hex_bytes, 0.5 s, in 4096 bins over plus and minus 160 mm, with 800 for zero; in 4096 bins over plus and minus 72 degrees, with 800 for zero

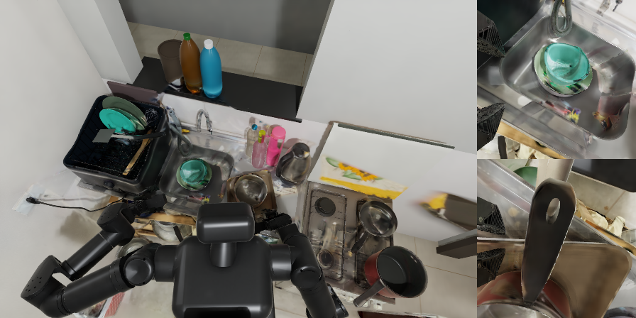R 148 1286 399, -16 91 38, -30 -41 86, 20. L -355 1178 462, 20 80 56, 29 50 -82, 60. Camera 1323, 1 87 49, 100 -2 0

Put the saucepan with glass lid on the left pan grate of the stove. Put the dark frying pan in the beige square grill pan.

81C8A341D7E68817F8C387F369FBE272B79ABEA957
